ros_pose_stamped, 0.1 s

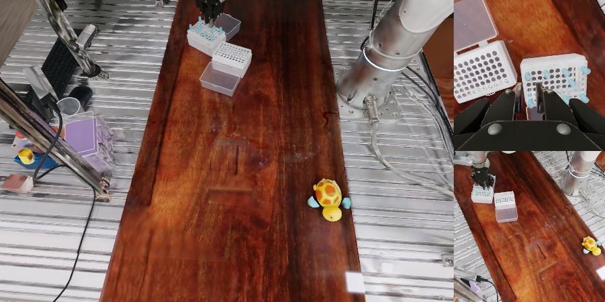R 512 -149 135, 0 -1 -100, 78 -62 0, 16. Camera 399 597 691, 4 -45 -89, -100 -7 0
pose: {position: {x: 0.5118, y: -0.1493, z: 0.1351}, orientation: {x: 0.900, y: 0.435, z: -0.002, w: 0.003}}
gripper: {position: 0.0159}

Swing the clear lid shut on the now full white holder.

pose: {position: {x: 0.5116, y: -0.1494, z: 0.1474}, orientation: {x: 0.900, y: 0.435, z: 0.000, w: 0.003}}
